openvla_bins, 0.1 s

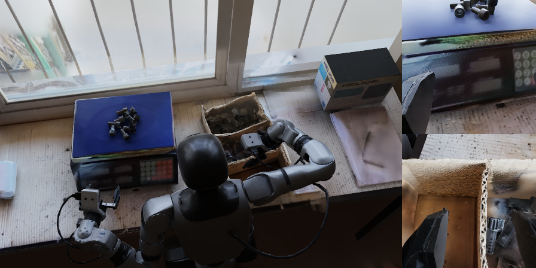R 135 82 1337, -68 56 48, -33 -81 47, 52. L -295 164 1237, 12 -70 71, 99 7 -10, 80. Camera 1319, 0 -50 -86

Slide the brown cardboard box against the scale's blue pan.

127 129 130 128 128 128 157 128 128 128 128 128 128 255
